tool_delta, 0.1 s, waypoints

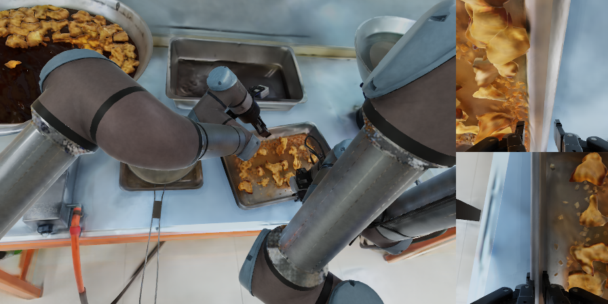R 359 797 412, -2 99 13, -28 -13 95, 12. L 265 785 659, 64 76 10, -30 13 95, 38. Camera 829, 14 81 57, 99 -17 0

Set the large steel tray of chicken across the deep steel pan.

R500501500500500500488 L505499506501501500499
